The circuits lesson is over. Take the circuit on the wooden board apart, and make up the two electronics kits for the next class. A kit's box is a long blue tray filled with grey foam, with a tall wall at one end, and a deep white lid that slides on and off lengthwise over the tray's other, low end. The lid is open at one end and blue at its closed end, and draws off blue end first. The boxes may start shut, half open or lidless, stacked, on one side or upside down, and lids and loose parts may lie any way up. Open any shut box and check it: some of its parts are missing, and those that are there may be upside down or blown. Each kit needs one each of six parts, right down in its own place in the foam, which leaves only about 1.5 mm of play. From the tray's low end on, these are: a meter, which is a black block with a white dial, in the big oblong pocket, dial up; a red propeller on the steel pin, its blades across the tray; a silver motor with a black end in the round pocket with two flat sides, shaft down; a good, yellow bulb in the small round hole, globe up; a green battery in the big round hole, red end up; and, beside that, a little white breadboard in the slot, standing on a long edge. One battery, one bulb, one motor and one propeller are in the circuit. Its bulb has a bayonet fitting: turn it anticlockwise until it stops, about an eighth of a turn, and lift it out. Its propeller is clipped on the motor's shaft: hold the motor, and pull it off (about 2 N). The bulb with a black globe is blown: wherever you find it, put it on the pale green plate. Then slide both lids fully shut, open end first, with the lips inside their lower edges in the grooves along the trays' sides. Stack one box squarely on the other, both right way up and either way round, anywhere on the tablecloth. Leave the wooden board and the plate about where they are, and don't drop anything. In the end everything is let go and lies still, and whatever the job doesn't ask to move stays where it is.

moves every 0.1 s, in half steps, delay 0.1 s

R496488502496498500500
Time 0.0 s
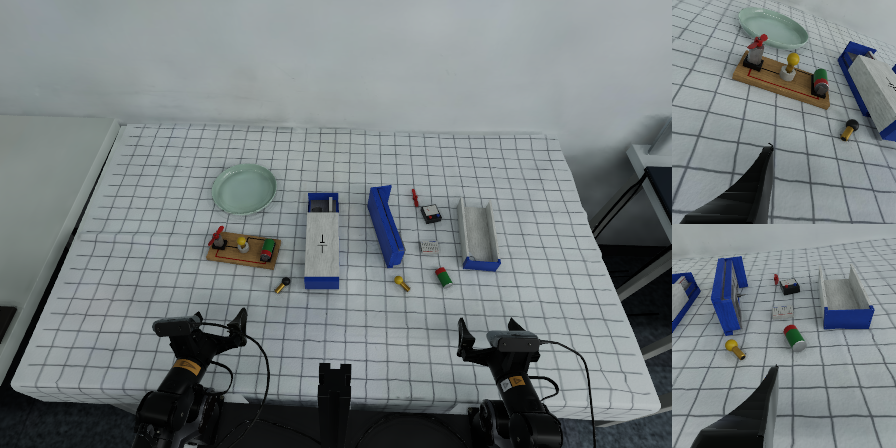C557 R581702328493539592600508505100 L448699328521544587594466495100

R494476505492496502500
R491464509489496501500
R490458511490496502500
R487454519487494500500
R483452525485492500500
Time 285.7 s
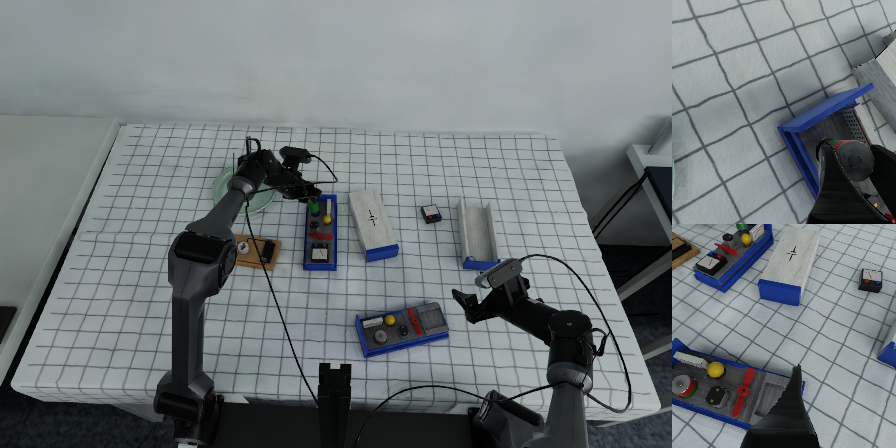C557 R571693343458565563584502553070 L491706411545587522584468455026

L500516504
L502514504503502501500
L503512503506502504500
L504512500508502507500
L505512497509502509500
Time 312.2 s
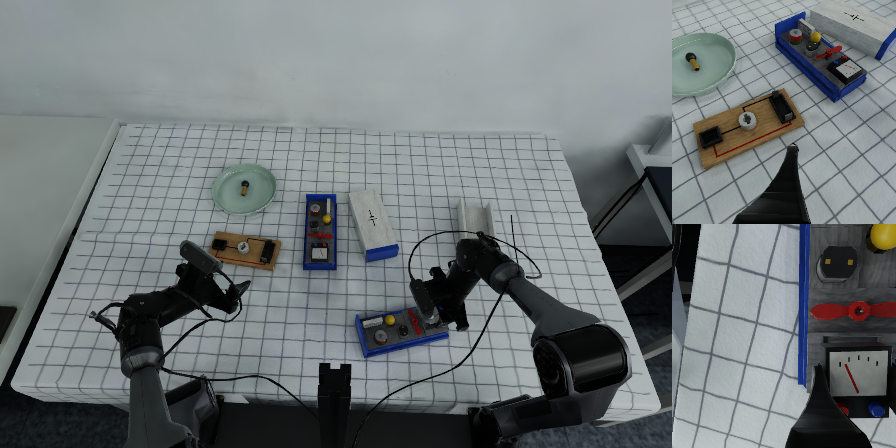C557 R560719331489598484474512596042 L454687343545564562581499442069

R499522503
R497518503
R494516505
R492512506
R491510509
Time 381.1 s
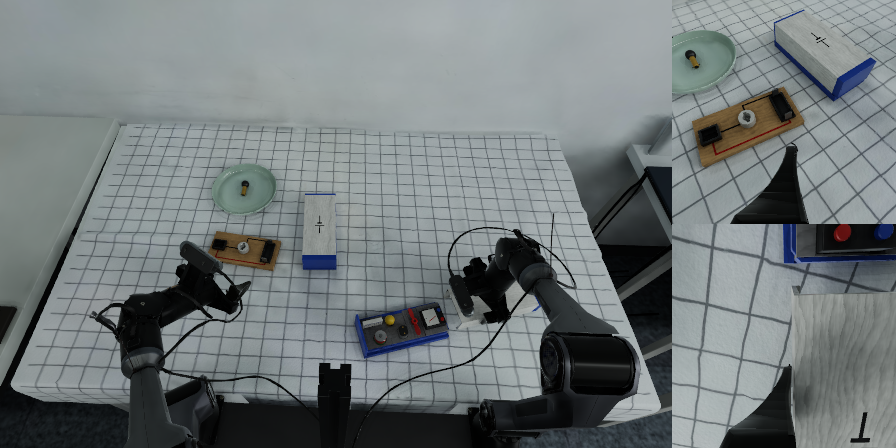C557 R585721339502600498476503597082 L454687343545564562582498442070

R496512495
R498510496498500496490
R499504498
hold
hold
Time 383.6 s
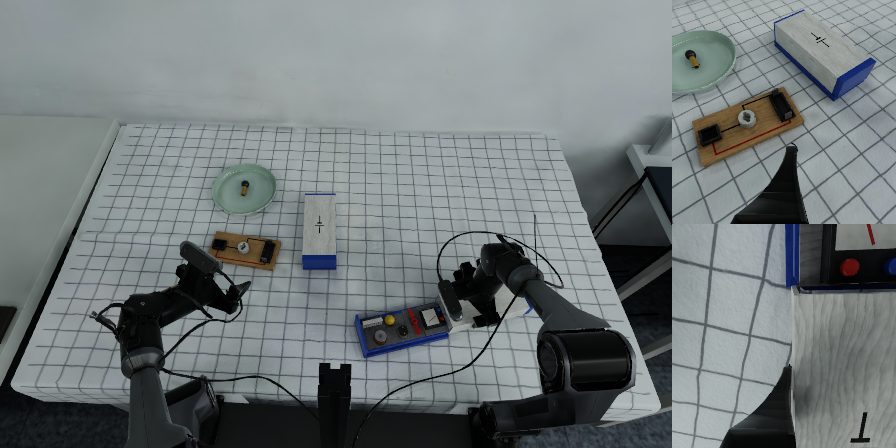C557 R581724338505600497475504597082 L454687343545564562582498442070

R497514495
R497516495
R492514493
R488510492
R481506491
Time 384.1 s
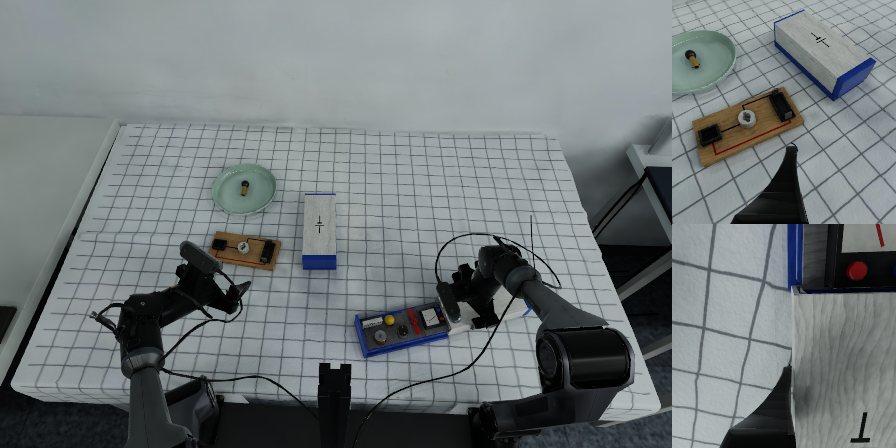C557 R581725338506600497475504597082 L454687343545564562582498442070

R478506490
R475506489
R472506487497506503490
R474504488498506505490
R476504487498504505490
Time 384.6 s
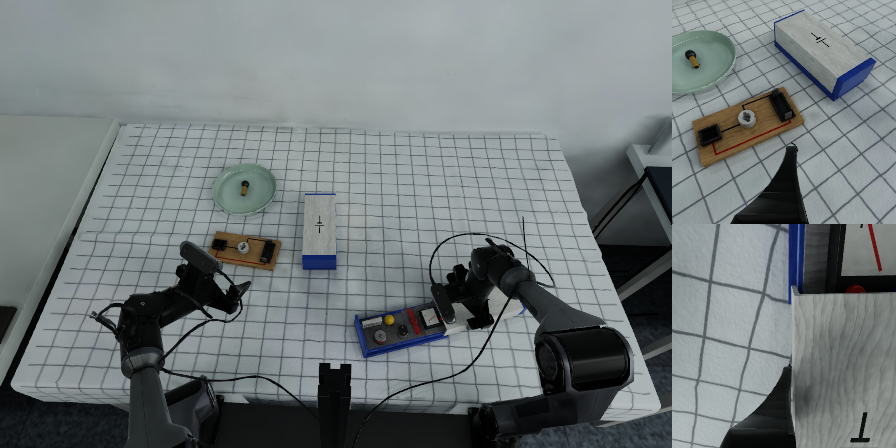C557 R578725338507600497474504596082 L454687343545564562582498442070

R482504489
R489504490
R494502492
R496502491
R497502493
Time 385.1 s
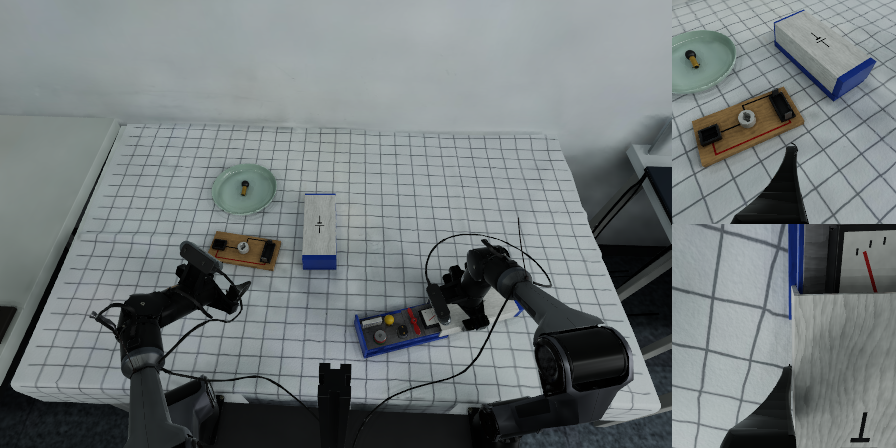C557 R576726337506600497475505597082 L454687343545564562582498442070

R497502493
R497502493
R497502495
R498502496
R498502496
hold
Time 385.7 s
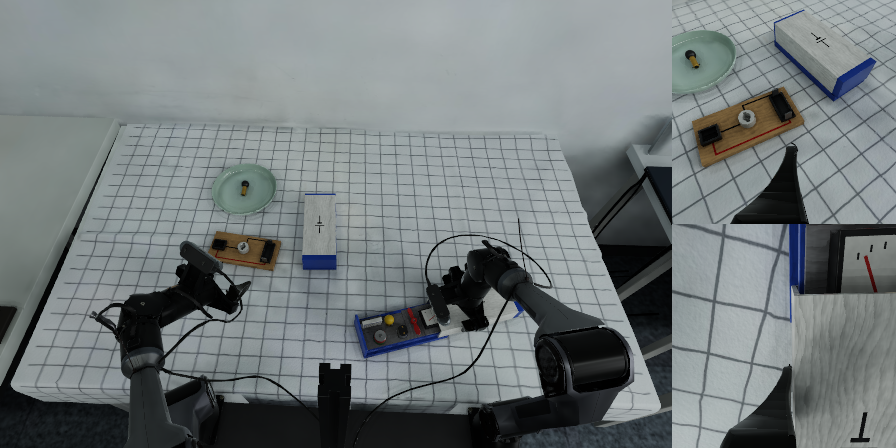C557 R575726337505600497475504597082 L454687343545564562582498442070

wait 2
R491500495
R484498494
R472498493
R465498492
R464498493
R466496494
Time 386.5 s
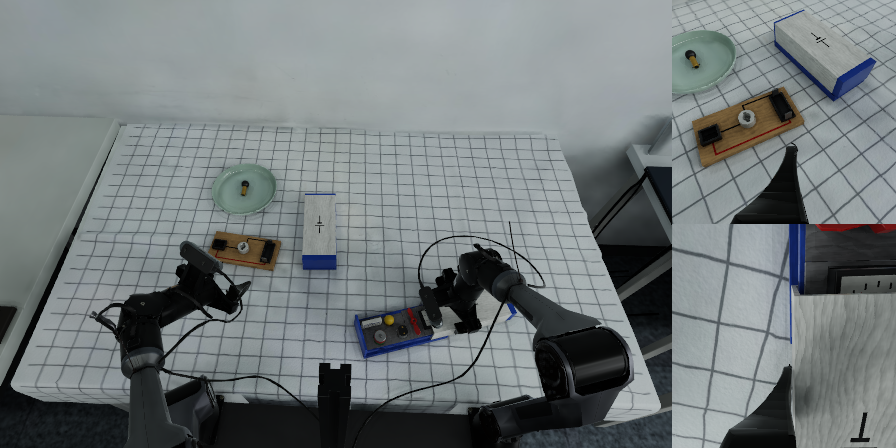C557 R570726335504600497475504597082 L454687343545564562582498442070

R471498494
R477498497
R482498499
R485496500
R485498500
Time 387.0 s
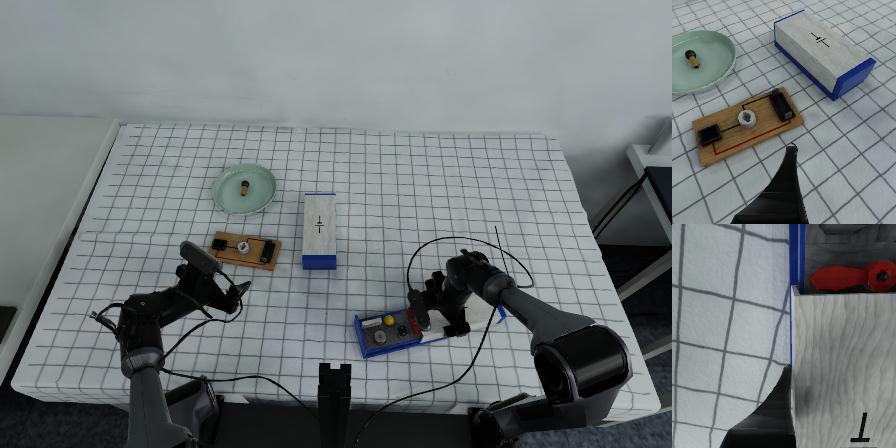C557 R565726333504600497476504597082 L454687343545564562582498442070

R490498502
R488498503
R486498502
R490498502
R495498504
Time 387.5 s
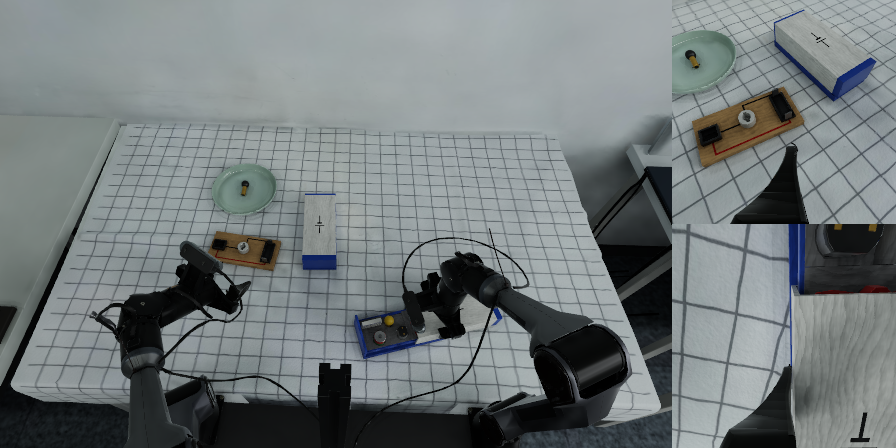C557 R562726333504600497476504597082 L454687343545564562582498442070

R499498507
R499498507
R499498507
R501498506
R501498506
R501498506
R500498504
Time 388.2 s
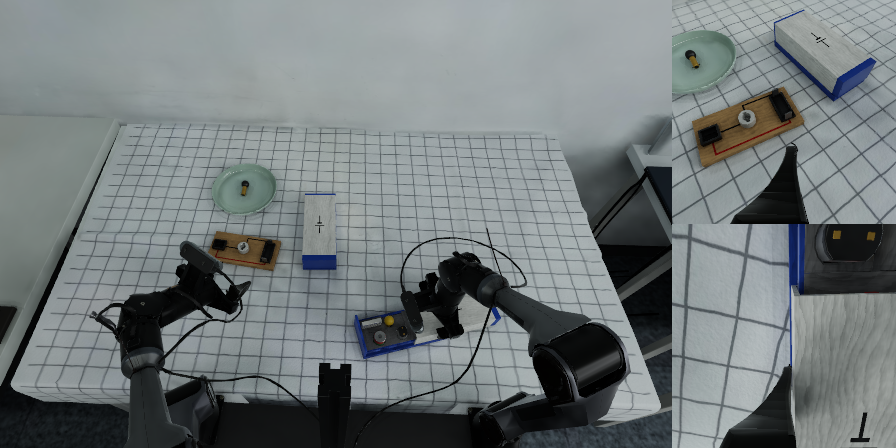C557 R562726333504600497476504597082 L454687343545564562582498442070

R500498504
R500498504
R501498502
R501498502
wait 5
R493498499
R484498499
R473498495
R466500494
R463502491
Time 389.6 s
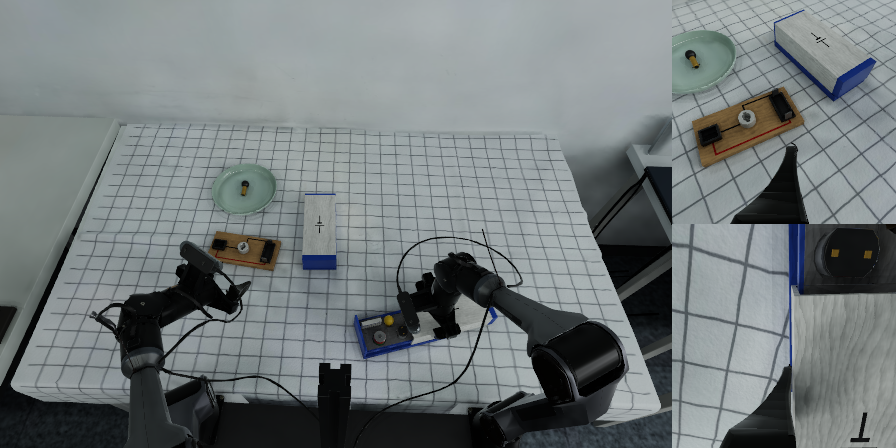C557 R559726332505600497475504597082 L454687343545564562582498442070

R460500490
R465500490
R472502493
R477500493
R480500494
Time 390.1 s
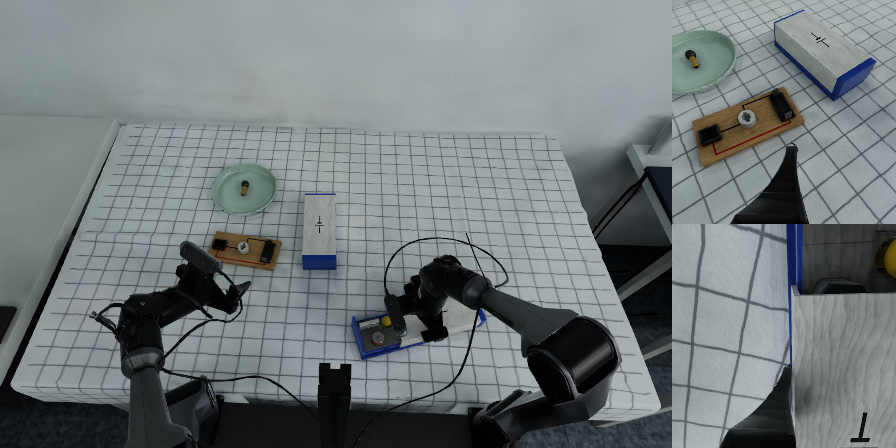C557 R553726331505600497475504597082 L454687343545564562582498442070

R480500494
R482500495
R482500495
R482500495
R485500496
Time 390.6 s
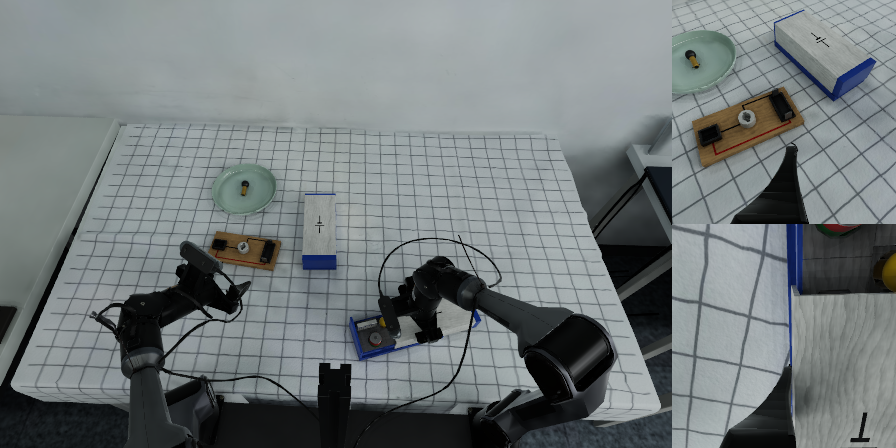C557 R550726330505600498475504597082 L454687343545564562582498442070

R489500496
R494500496
R495500498
R495500498
R495500498
R497500497
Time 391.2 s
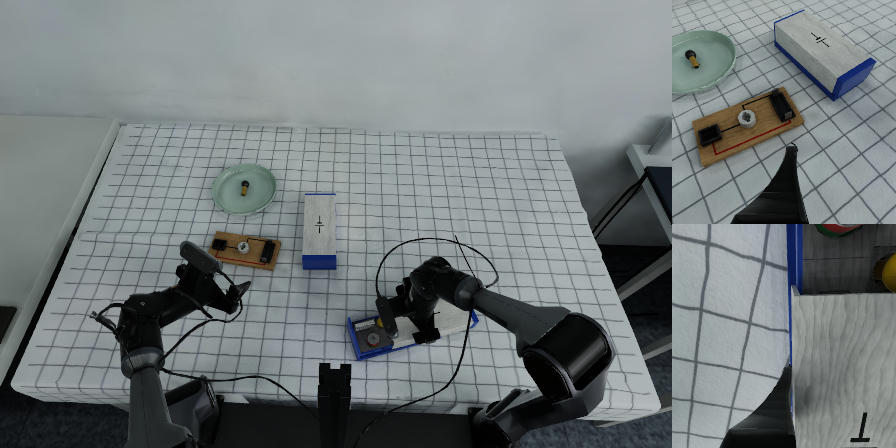C557 R549726330505600497475504597082 L454687343545564562582498442070

hold
hold
hold
R492500497
R482500495
R471500494
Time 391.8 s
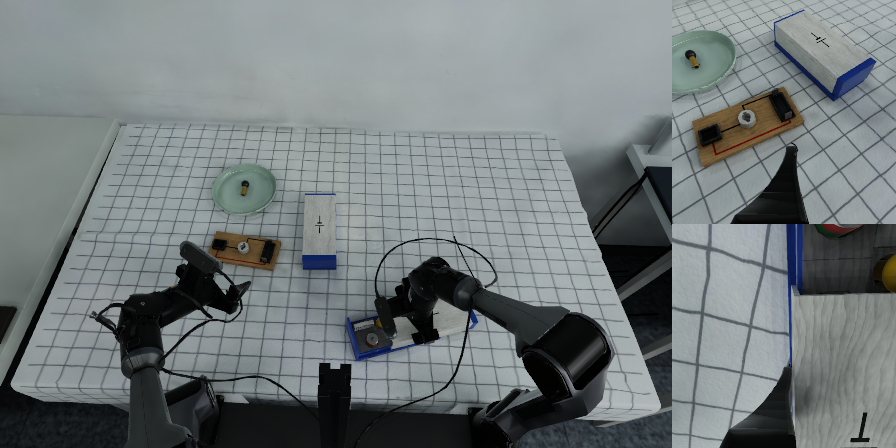C557 R548726330505600497475504597082 L454687343545564562582498442070

R463500491
R455500488
R451500485
R465502490
R472502491
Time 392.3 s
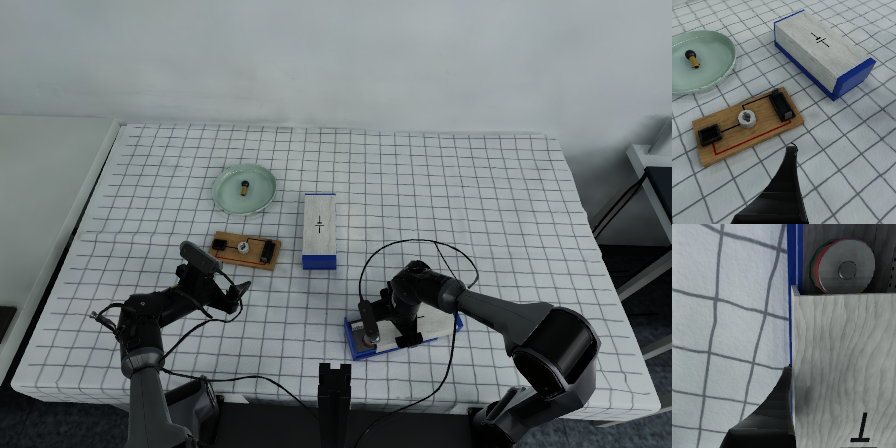C557 R539726328505600498476503597082 L454687343545564562582498442070

R474502492
R474502492
R481502491
R486502493
R489502494
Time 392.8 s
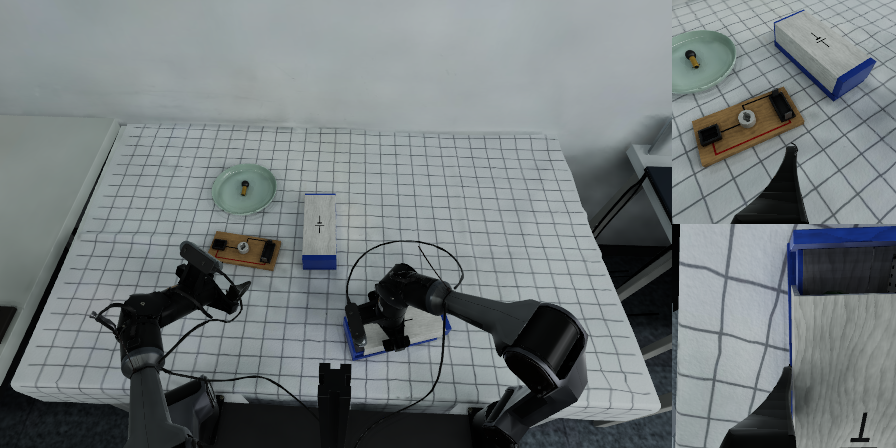C557 R533726326505600498476503597082 L454687343545564562582498442070

R489502494
R493502494
R493502494
R491502495
R494502496
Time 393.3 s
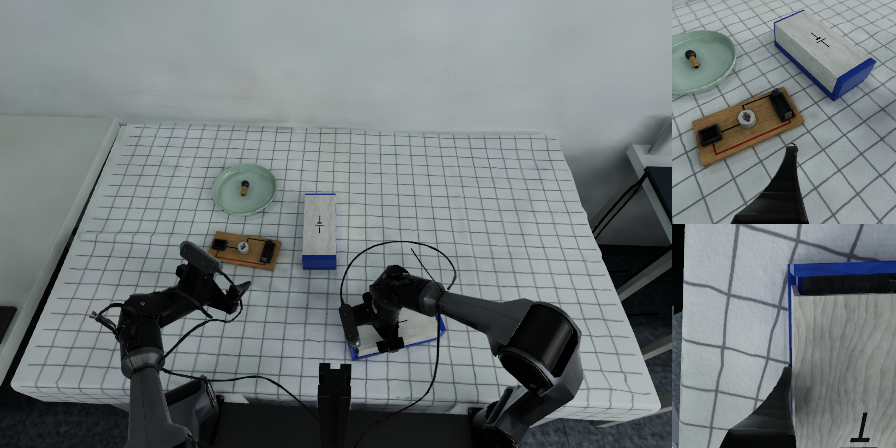C557 R529726326505600498476503597082 L454687343545564562582498442070

hold
R504502498
R505502497
R506502499
R505502497
R505502497
R505502497
R504502498
R504502498
R504502498
